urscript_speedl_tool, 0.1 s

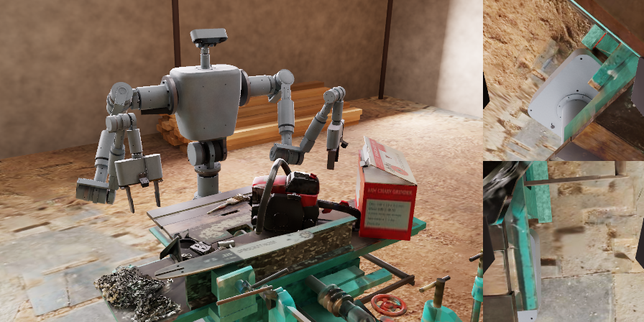R -341 732 1541, 13 97 -20, -88 2 -48, 88. L 392 711 1929, -1 100 5, -35 4 -94, 88. Camera 891, 0 34 94, 100 0 0

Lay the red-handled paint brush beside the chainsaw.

speedl(in_tool([0.005, -0.003, 0.000, 0.01, 0.02, -0.01]), a=5) # right
rq_move(1) # right
speedl(in_tool([-0.060, 0.053, 0.046, 0.03, 0.00, 0.37]), a=5) # left
rq_move(1) # left
